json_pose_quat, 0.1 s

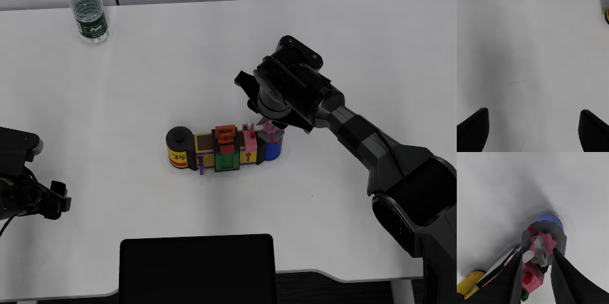R 376 -85 143, 28 -1 -96, -59 -79 -17, 22. L 238 287 174, 45 -13 -88, -27 -96 1, 68. Camera -193 17 1144, 45 -2 -89, -5 -100 0
{"right": {"position": [0.376, -0.085, 0.143], "rotation": [0.044, -0.935, 0.324, -0.134], "gripper": 0.022}, "left": {"position": [0.238, 0.287, 0.174], "rotation": [0.038, 0.962, -0.129, 0.240], "gripper": 0.068}}

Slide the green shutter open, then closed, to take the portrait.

{"right": {"position": [0.364, -0.066, 0.152], "rotation": [0.036, -0.954, 0.244, -0.169], "gripper": 0.028}}
